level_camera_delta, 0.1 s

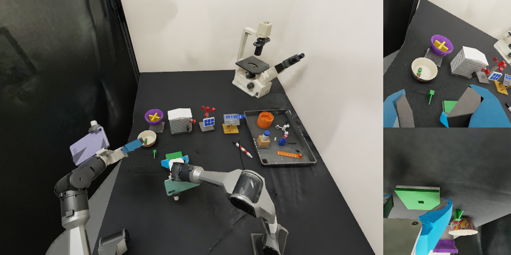R -97 840 498, -13 79 60, -98 0 -22, 113. L -262 589 444, 16 47 87, 88 -46 8, 126. Camera 858, -1 75 66, 100 1 0

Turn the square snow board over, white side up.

R499504504501500501501 L500500500500500500501
